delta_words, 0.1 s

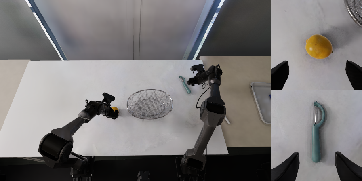R 401 921 590, -19 94 29, 94 8 33, 57. L -153 921 378, 16 94 31, 88 1 -47, 91. Camera 1027, 1 87 49, 100 -1 0

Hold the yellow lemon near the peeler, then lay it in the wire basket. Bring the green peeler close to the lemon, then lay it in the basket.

R right 3 down 6 away 3 ccw 1 close 1 L right 5 down 2 away 2 tipaway 0 close 1
